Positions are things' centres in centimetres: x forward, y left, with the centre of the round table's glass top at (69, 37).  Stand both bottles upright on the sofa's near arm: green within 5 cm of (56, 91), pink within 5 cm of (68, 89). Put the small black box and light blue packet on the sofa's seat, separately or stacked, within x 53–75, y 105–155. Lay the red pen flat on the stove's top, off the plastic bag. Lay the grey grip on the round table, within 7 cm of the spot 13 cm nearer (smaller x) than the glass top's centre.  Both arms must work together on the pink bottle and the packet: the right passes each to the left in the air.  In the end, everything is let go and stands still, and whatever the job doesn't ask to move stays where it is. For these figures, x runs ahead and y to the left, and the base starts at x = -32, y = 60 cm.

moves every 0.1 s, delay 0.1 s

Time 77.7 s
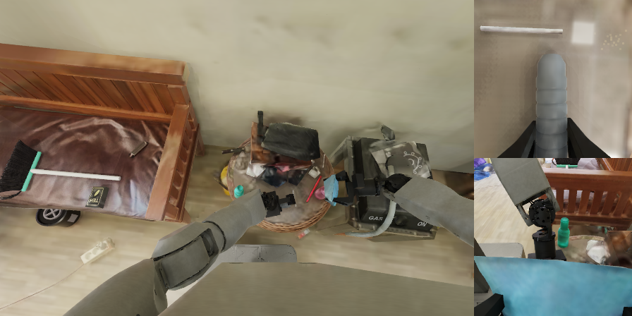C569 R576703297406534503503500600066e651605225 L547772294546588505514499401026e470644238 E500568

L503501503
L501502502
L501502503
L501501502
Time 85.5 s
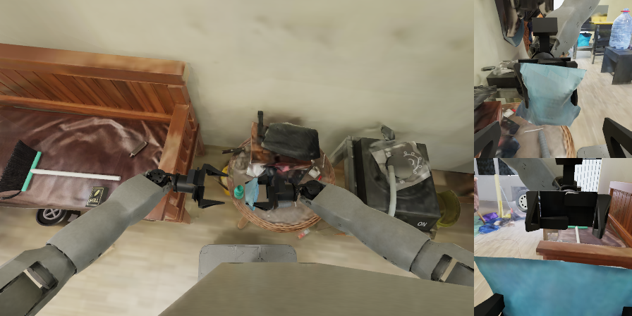C569 R506692291400500498498500600066e620634223 L491686293599505487487500401089e393625219 E500568

R501502501 L499502498
R501502502 L499502499
R501502501
hold
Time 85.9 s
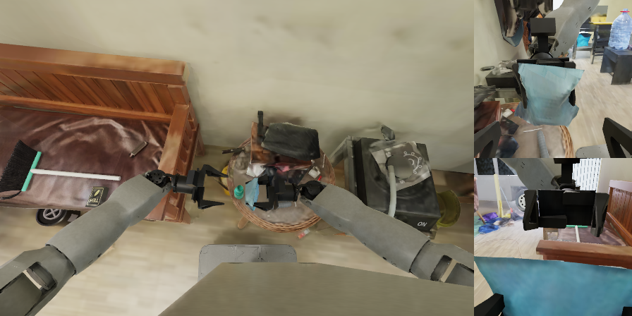C569 R506692292400500498498500600066e619634222 L491686293599505487487500401089e393625219 E500568

hold
R500502500
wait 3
R500502500
R500502500
hold
R500502500 L500502500
hold
L500502500
L500502500
L500502500
R500502500
L500502500
hold
L507502499
L515501499
L524500497
L529500497
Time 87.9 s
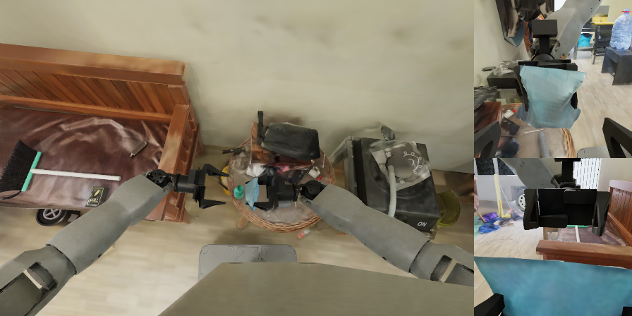C569 R506692292400500498498500600066e619634222 L493685294599505488488500401089e394626219 E500568

L522501497
R500502500 L519502497
L518503498
R500502500 L518503498
